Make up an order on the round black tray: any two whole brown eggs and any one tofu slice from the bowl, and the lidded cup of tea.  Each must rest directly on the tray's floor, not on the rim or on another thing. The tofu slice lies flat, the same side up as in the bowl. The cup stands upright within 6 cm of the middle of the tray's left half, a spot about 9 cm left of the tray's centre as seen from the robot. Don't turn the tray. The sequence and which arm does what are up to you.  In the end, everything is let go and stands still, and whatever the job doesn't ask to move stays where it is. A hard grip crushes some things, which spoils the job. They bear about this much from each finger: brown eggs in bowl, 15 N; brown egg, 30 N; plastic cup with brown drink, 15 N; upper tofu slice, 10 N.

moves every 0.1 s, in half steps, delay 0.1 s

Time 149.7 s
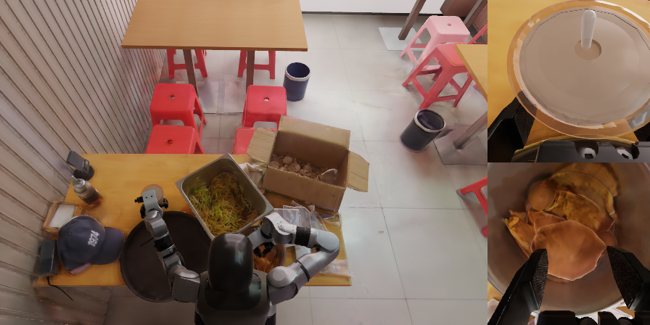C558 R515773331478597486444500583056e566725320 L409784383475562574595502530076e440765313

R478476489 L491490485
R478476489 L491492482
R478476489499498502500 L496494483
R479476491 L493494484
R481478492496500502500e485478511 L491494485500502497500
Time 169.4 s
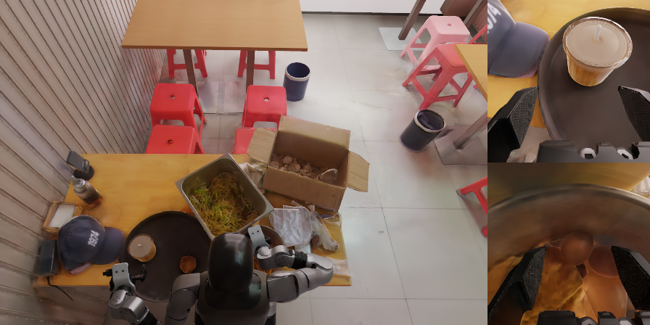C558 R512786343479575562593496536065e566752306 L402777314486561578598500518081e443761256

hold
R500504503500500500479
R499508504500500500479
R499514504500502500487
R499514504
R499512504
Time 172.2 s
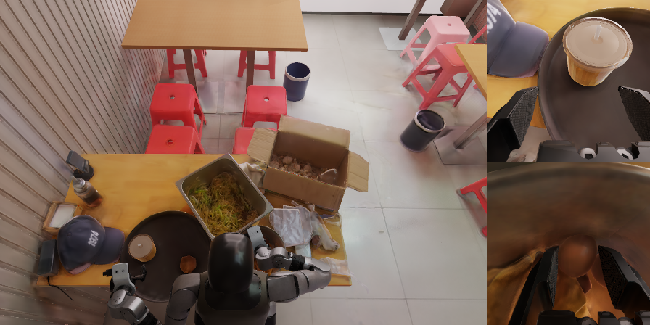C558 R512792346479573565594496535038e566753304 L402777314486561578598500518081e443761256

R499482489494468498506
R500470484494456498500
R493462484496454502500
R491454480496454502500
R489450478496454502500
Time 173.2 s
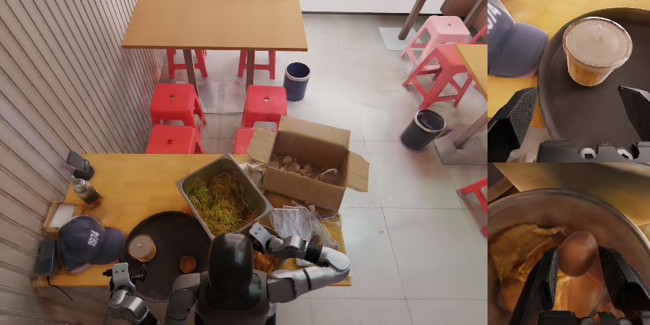C558 R512778339452578540562497579038e574732305 L402777314486561578598500518081e443761256

R497494503
R501494506
R499494507
R499496504
hold
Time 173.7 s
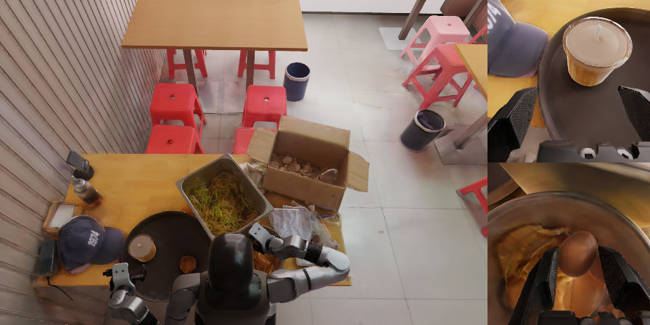C558 R511778339451578540561498579038e574731305 L402777314486561578598500518081e443761256

hold
hold
hold
R498478493500484500500
R496458483497468500500
R491440477497458500500
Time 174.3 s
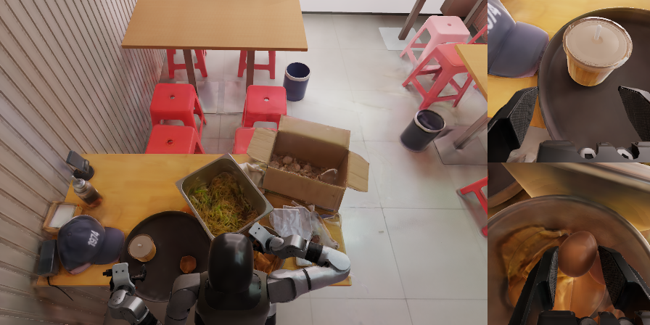C558 R511774338448577537555498583038e574729305 L402777314486561578598500518081e443761256

R483436470495456503500
R476434472496456505500
R471434476498456506500
R453436479497458510500
R442438483497460513500
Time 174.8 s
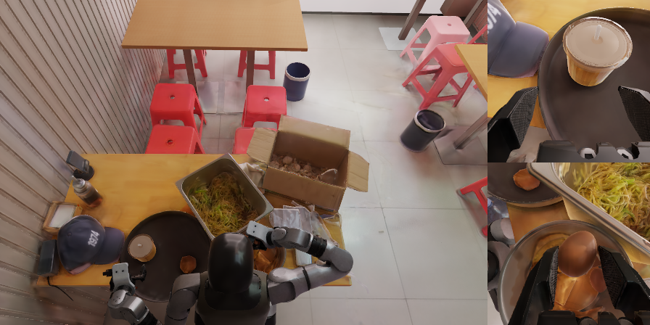C558 R504759333435574516523500597038e571723309 L402777314486561578598500518081e443761256

R432450488497466513500
R431466492495474512500
R429474495495478512500
R426486498497484510500
R422496500501488508500
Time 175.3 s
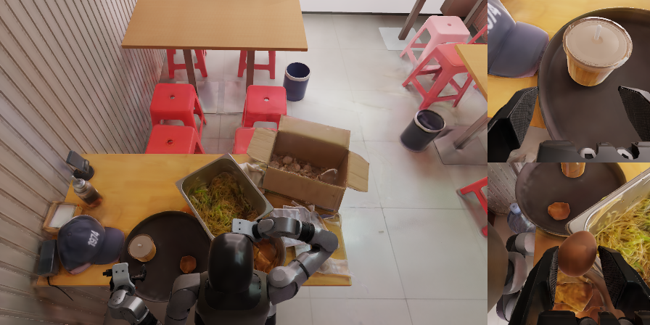C558 R487750330425566498499502600038e562725323 L402777314486561578598500518081e443761256

R419502501502490507500
R446500502501494506500
R448510504503498503500
R438518503506500502500
R420522493506494502500e421528533
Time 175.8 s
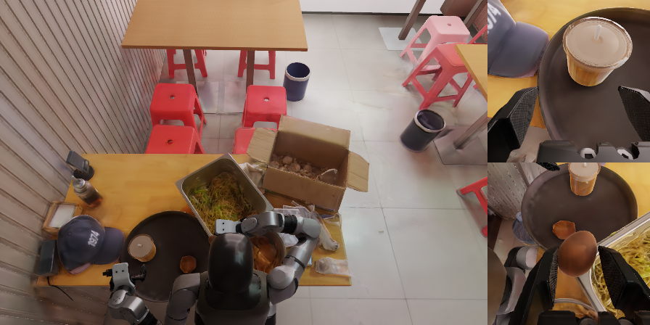C558 R473752328423563492491502600038e550728332 L402777314486561578598500518081e443761256

R446516502506500502500e445522519
R451522503507502498500
R446532502508504496500
R428538490508500496500
R450526500507504498500
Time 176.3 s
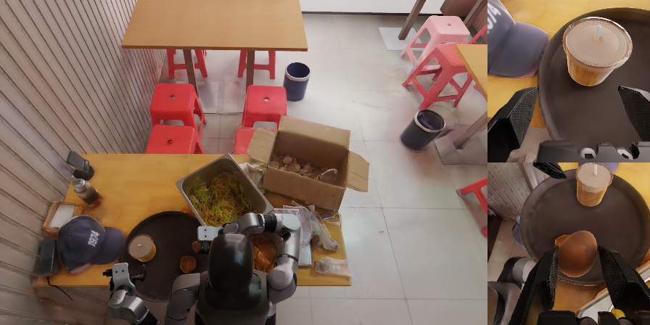C558 R459758325424564491489500599038e536733336 L402777314486561578598500518081e443761256

R453530500508506496500
R447536495507508495500
R433544484507506495500e424530489
R454530496505506497500e449524489
R457532498507508495500
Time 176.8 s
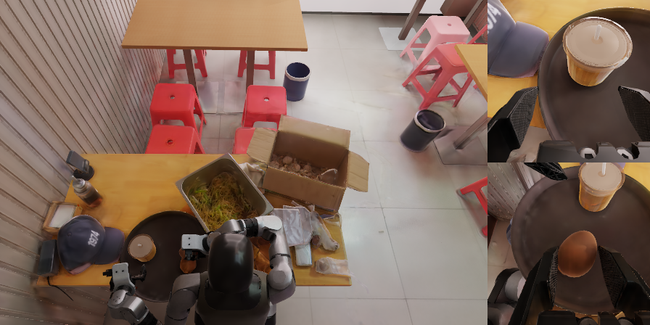C558 R448766321425566494491499600038e523737335 L402777314486561578598500518081e443761256

R453540495506510492500
R440552479504510493500
R458536494504510495500
R464542496504510495500
R462550492505510494500
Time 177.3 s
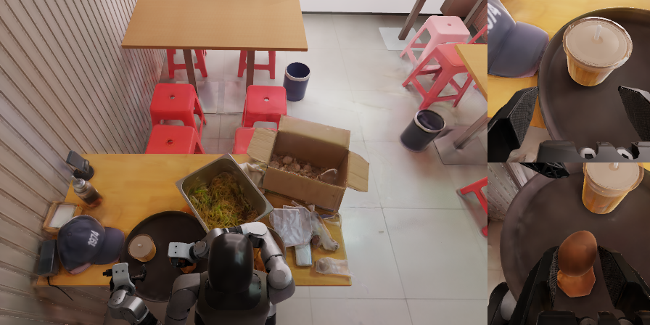C558 R439775320429570500499498600038e512742331 L402777314486561578598500518081e443761256

R454558480504510495500
R466542490505508497500
R477538497505506497500
R484536497504504498500
R486536491
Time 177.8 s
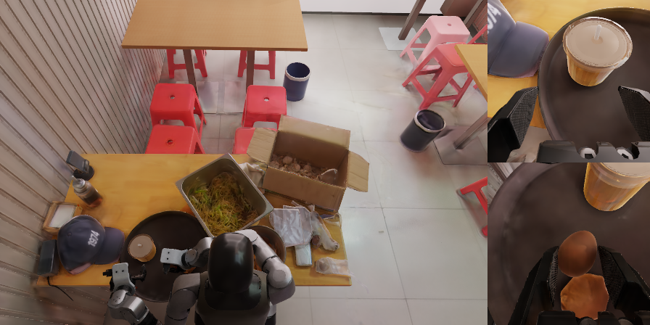C558 R433785317432573505505498600038e506745326 L402777314486561578598500518081e443761256

R489530491503500500500
R489522491
R490518490503498500500
R492514491
R492510491503498500500
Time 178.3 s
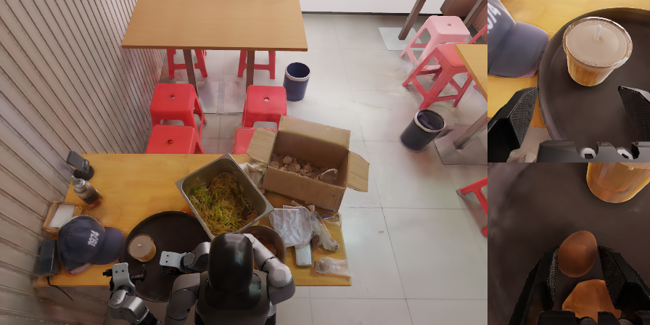C558 R432791316433574506507498600038e504747323 L402777314486561578598500518081e443761256

R492510491
R490510490
R492510488503498500500
R493504489
R495502491
